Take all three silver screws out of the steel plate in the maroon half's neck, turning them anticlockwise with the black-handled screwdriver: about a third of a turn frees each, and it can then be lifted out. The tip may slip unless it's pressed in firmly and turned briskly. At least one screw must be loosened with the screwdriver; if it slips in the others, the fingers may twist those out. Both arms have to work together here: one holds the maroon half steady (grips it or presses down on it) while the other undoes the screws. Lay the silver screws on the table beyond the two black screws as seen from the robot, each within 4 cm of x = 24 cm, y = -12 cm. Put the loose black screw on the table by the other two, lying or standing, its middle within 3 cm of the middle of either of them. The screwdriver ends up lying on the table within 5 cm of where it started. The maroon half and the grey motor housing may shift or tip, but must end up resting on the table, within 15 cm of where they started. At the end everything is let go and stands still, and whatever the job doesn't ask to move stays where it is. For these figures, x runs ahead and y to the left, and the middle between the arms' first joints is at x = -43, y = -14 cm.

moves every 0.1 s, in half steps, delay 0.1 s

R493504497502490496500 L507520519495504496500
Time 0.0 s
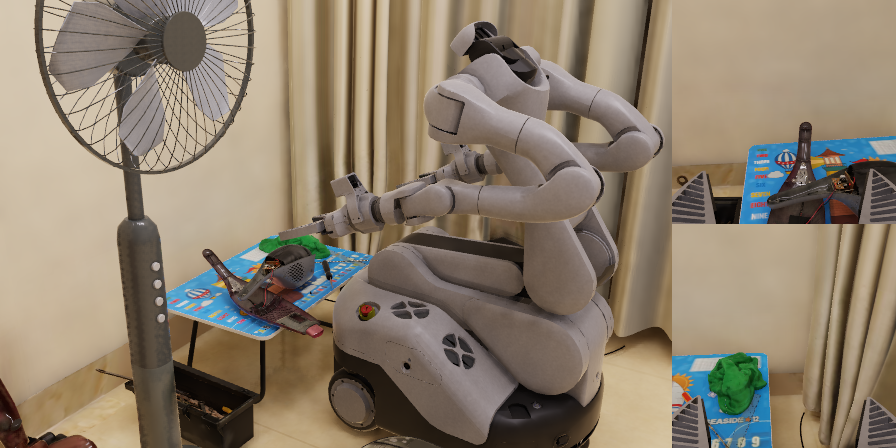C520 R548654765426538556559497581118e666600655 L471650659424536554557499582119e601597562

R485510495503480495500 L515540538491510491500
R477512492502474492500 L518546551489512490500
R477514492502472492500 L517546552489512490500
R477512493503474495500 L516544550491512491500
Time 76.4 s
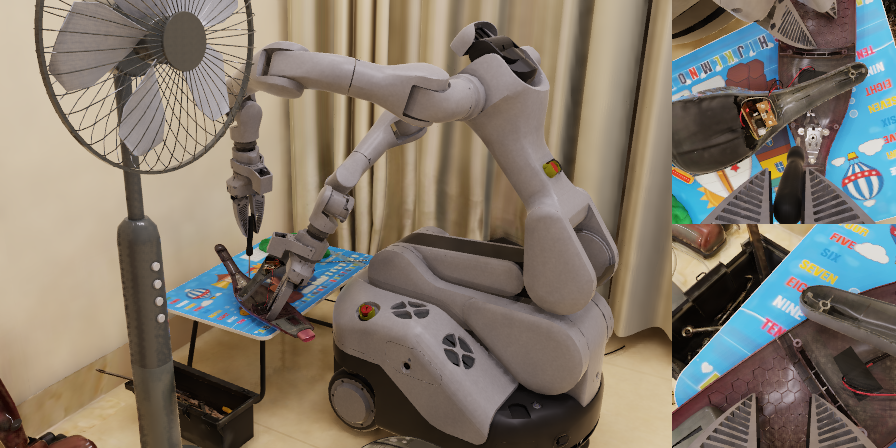C520 R451716671452588497492499600039e547607729 L436671704500599515422509438025e472542634

R505504498 L501508494
R505504498 L499510493
R505504498 L499510493
R505504498 L500508496
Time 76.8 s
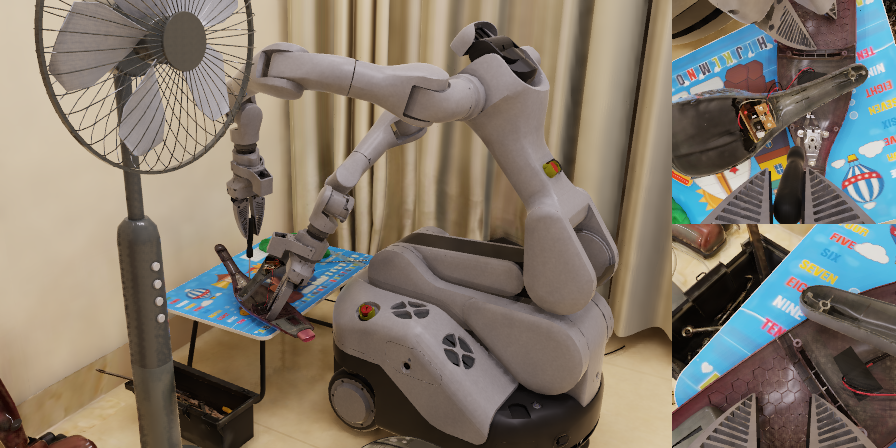C520 R451716671452588497492499600039e547607729 L437672704500599516422510438025e471542634

R505504498 L500508496
R505504498 L498508495
R505504498 L498506495
R505504498 L500504496
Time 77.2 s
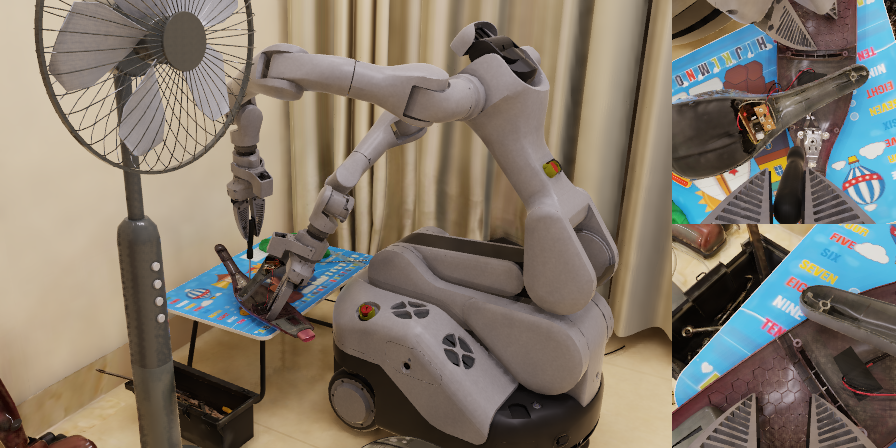C520 R451716671452588497492499600039e547607729 L437673703500599516422510438025e471543633

R505504498 L499502497
R505504498 L498502495
R505504498
R505504498
R505504498
R505504498
R505504498
R505504498
R505504498
R505504498
R505504498
R505504498 L500500500
R505504498 L500502500
R505504498 L502506501
R505504498 L502508501
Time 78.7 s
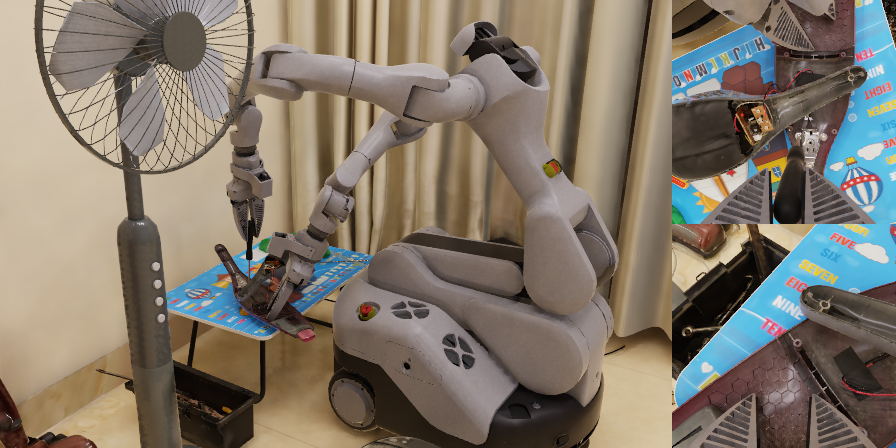C520 R451716671452588497492499600039e547607729 L436673703500599515422509438025e471543634

R505504498 L501508503
R505504498 L499508502
R505504498 L498508504
R505504498 L499506502
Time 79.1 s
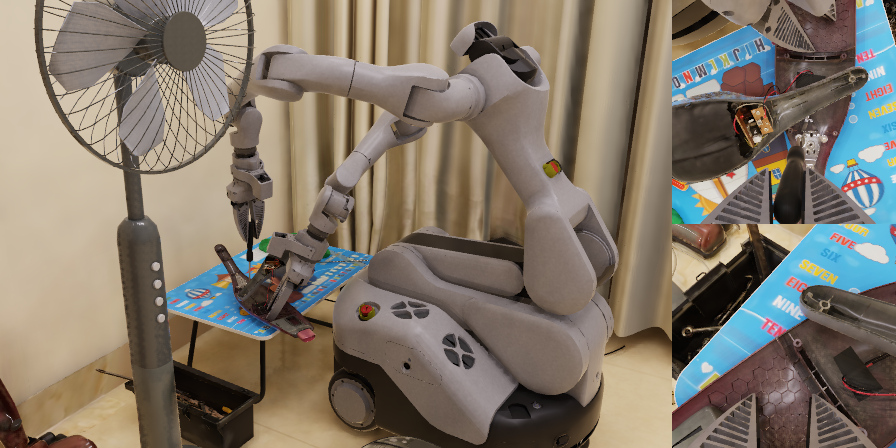C520 R451716671452588497492499600039e547607729 L436674703500599515422510438025e471544634

R505504498 L499504502
R505504498 L501504503
R505504498 L501504503
R505504498 L501504503
R505504498
R505504498
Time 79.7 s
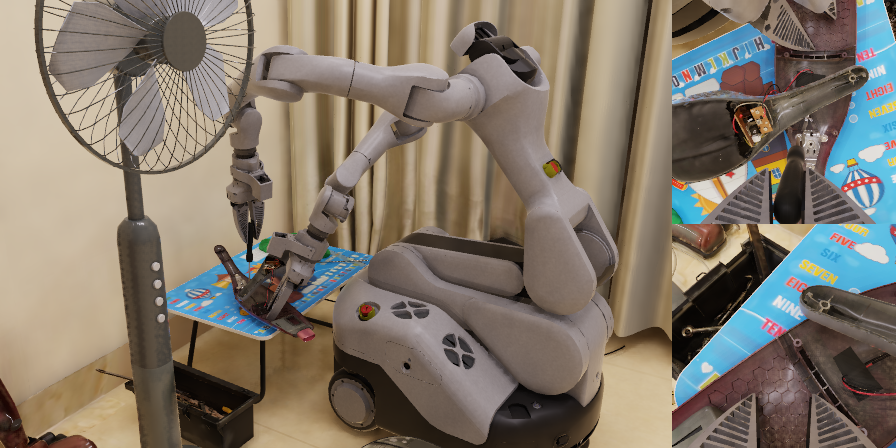C520 R451716671452588497492499600039e547607729 L436675703500599515422509438025e471544634

R505504498
R505504498
R505504498
R505504498
R505504498
R505504498
R505504498 L500500500
R505504498 L500502500
R505504498 L500504500
R505504498 L500506500502502501490
R505504498 L500504500503486499490
R505504498 L498502499504468497490
R507504499 L496502498504450497490
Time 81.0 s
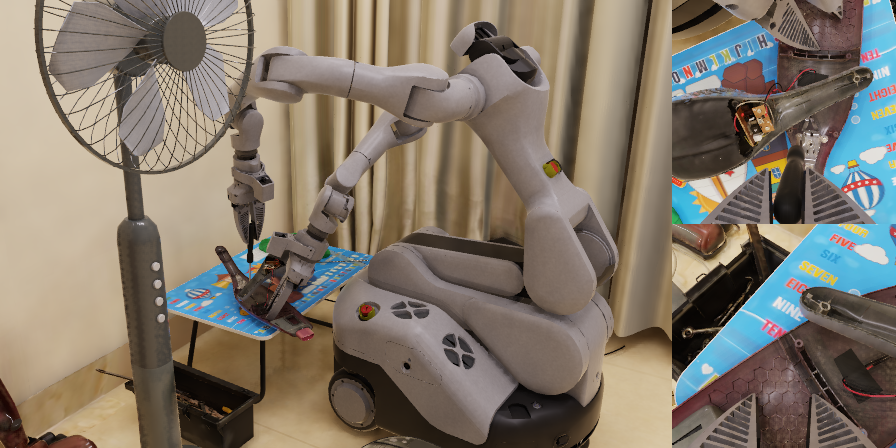C520 R451715671452588497493499600039e547607729 L437675703499599516426510433025e471544632

R507504499 L497502496504440497490
R507506499 L495500496506430496490
R507506499 L495500496506422496490
R507506499 L495500496507420494490
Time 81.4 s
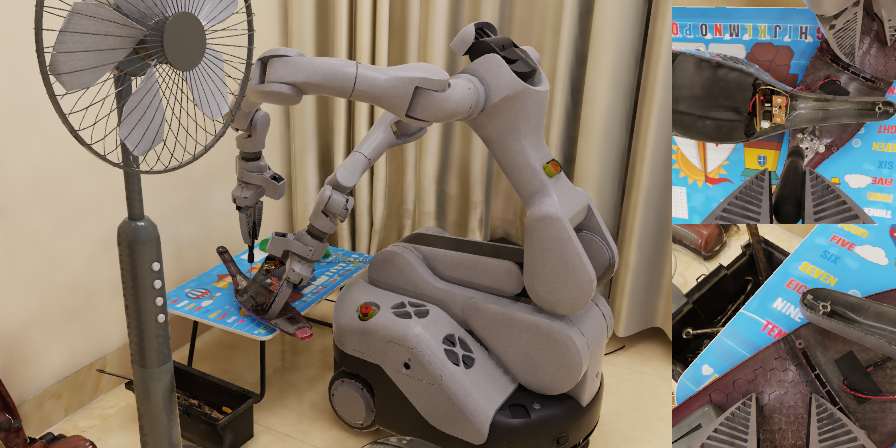C520 R451715671452588497493499600039e547607729 L437675703493598518469515406025e470545624

R507506499 L495500496507420494490e494520457
R507506499 L495500496506420496490e493524468
R507504499 L497504496507418494490
R507504499 L497504496505418494490
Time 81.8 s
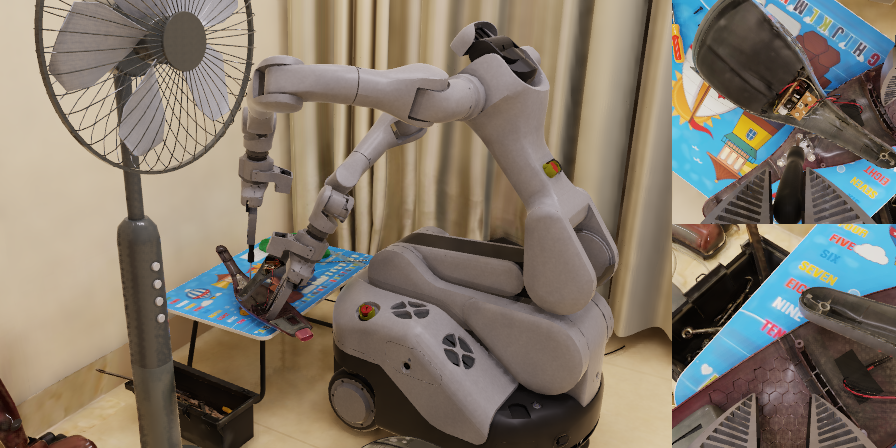C520 R451716671452588497493499600039e547607729 L437675703488598517517519403025e469547619

R507504499 L497504496504420495490
R507504499 L499504497504422495490
R507504499 L499504497506420496490e493538525
R507504499 L499504497506420496490e494548528
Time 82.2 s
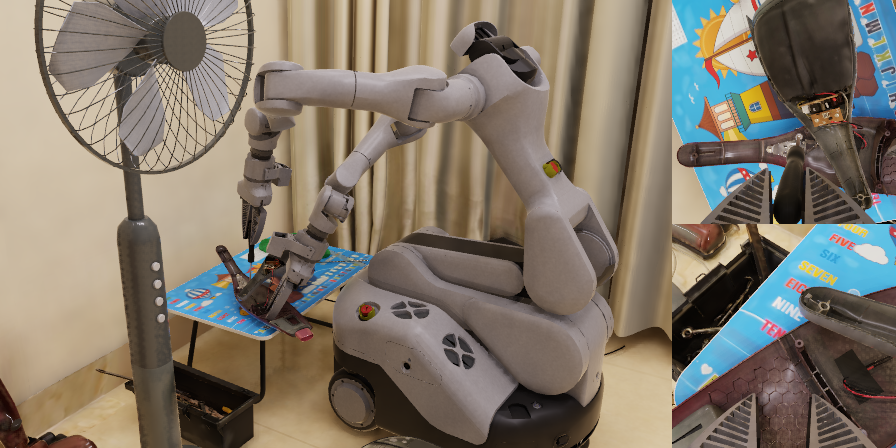C520 R451716671452588497493499600039e547607729 L437675702483598513568521430025e468550622

R506504496 L500510496504422495490
R506504496 L498510495503422495490
R506504496 L498510495504420495490
R506504496 L498510495504420497490
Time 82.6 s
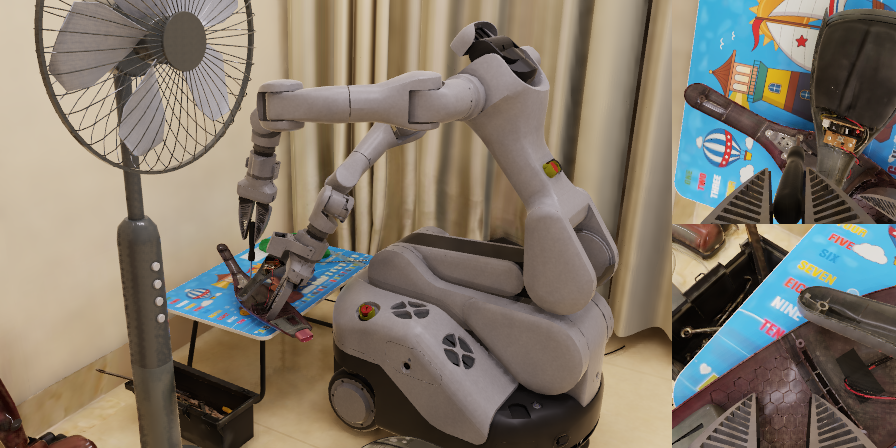C520 R451715671452587497493499600039e547607729 L437676703482598507596519480025e468558629

R509508495 L495498496504408495490e520456571
R512512497 L494492495504396495490e521466569
R512512499 L494490493504388495490e520472565
R512510499 L494490493504388495490e520472560
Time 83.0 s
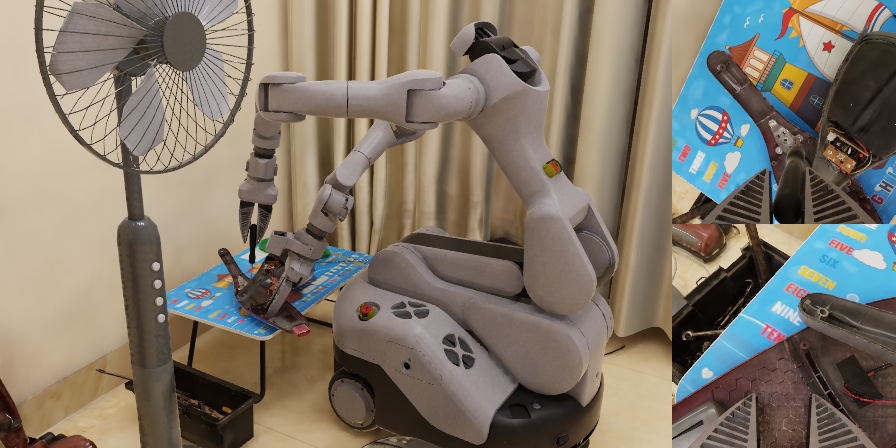C520 R450715671451587497493499600039e547606729 L438677703483598505598517505025e469555635

R512510499 L493490492503388495490e521474554
R512512499 L493490492503408495490e516480545
R512512497 L488490492499430497490e513486533
R512512497 L486490491498456499490e508492521
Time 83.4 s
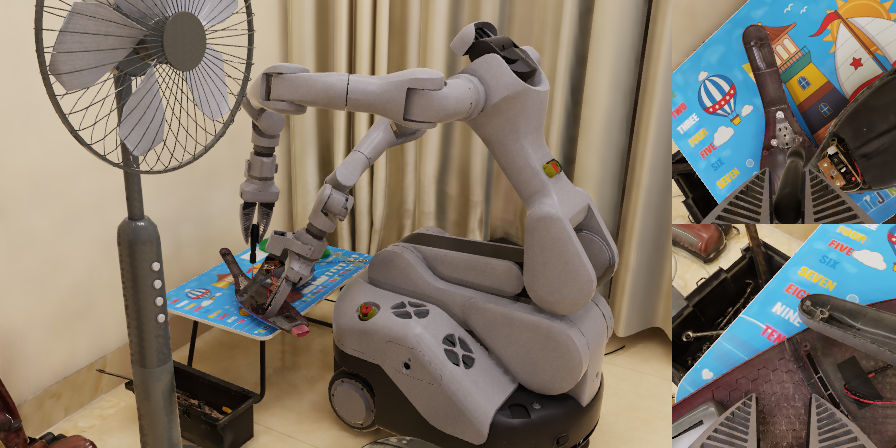C520 R450715671451587497493499600039e547606729 L439677703485599501589513543025e471552640

R512510499 L486492496499484502490
R510508498 L489498499
R510506498 L492500498
R510506498 L494500499
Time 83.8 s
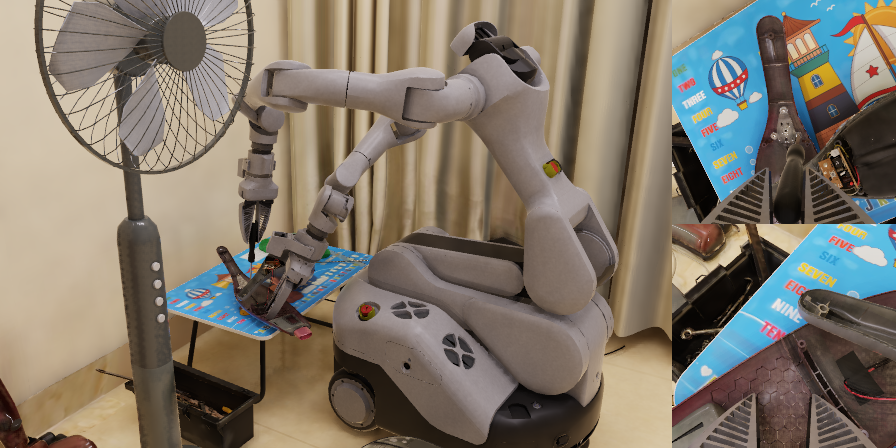C520 R451715671452587497493499600039e547606729 L438676703485599498583513554025e472551643

R508506497 L494500499
R508506497 L494500499
R508506497 L494500499
R508506497 L494500499
R508506497 L496500498
R508506497 L496500498
R508506497 L496500498
R508506497 L495500497
R508506497 L495500497
R508506497 L495498497
R508506497 L495494497
R508506497 L495492497
R508506497 L495492496e509474509
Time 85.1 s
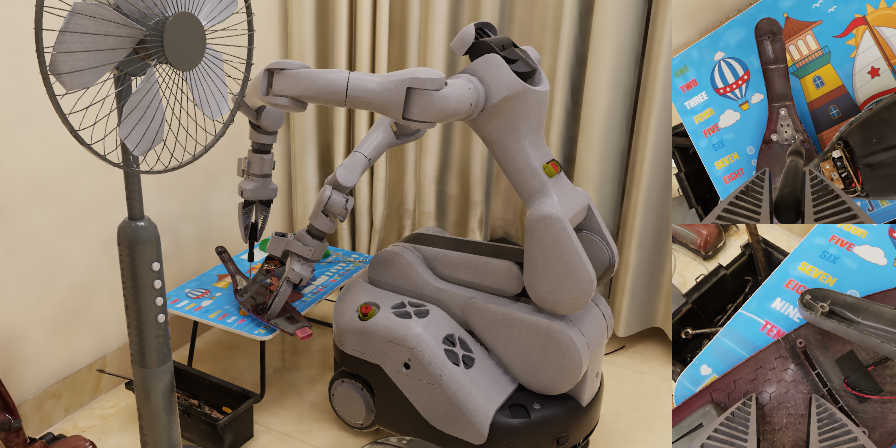C520 R451715671452588497493499600039e547607729 L438675703485599498583514554025e472551643

R508504497 L497490496e511470510
R508504497 L495482502
R506504496 L496476505
R505504498 L498472504
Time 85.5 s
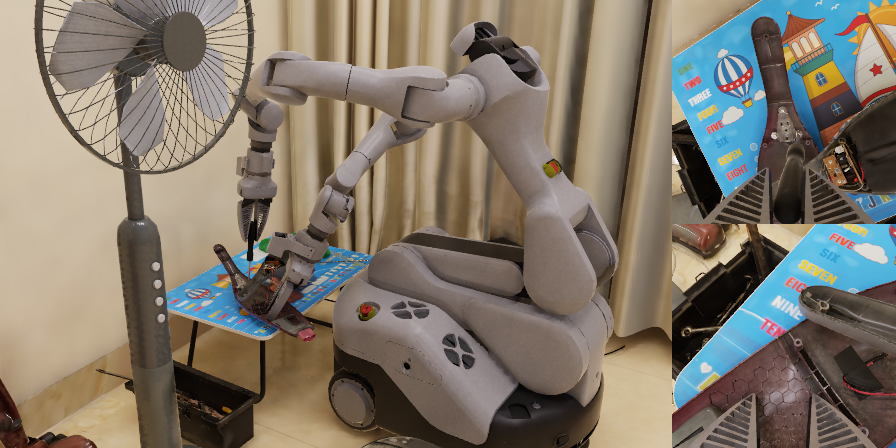C520 R451716671452588497492499600039e547607729 L438674701485599497583514554025e473547644

R505504498 L500464500
R505504498 L499458497e513460500
R505504498 L496466498e514462504
R505504498 L495468511
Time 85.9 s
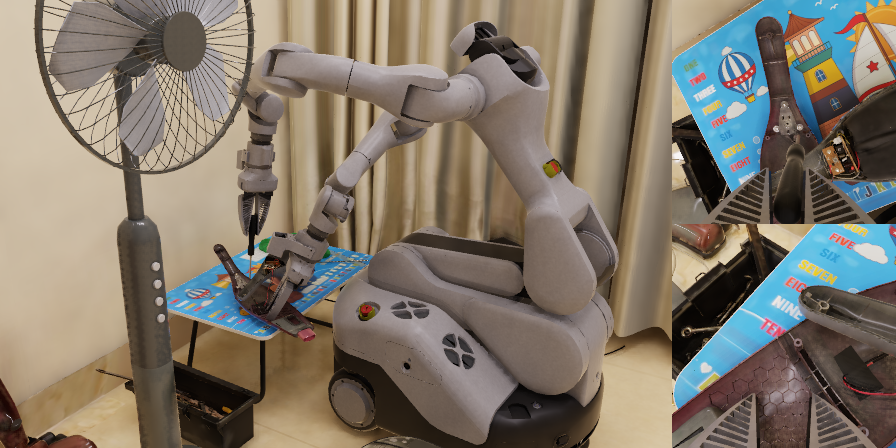C520 R451716671452588497492499600039e547607729 L438668700486599497583514554025e474543643

R505504498 L498482510500542504490
R505504498 L496492505495586506490
R505504498 L506500496491610505490
R505504498 L507502490489626506490e502458453
